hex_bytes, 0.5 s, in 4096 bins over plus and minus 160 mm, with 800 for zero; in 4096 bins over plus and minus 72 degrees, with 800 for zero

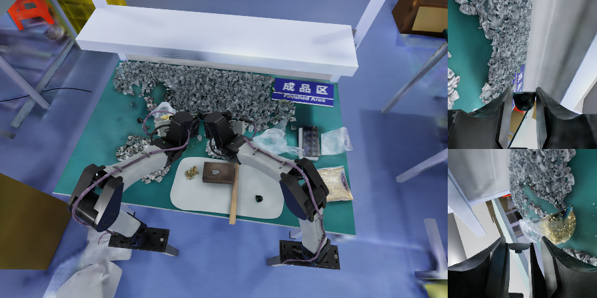R -60 758 533, -18 44 88, 5 90 -44, 43. L -101 756 534, 2 44 90, -2 -90 44, 29. Camera 929, 1 89 46, 100 -1 0

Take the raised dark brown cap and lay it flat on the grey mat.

8017F47F98008008008288008008007FE7FE7FECB7
